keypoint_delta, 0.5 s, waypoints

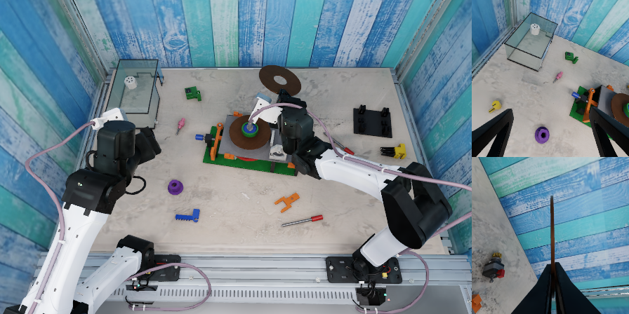R 119 694 595, -6 12 99, 30 -94 14, 3. L -256 661 430, -9 56 82, 93 -26 27, 76. Camera 949, -1 87 49, 100 2 0

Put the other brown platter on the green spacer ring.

R455502459515461505507468498 L500500500504499501496501499
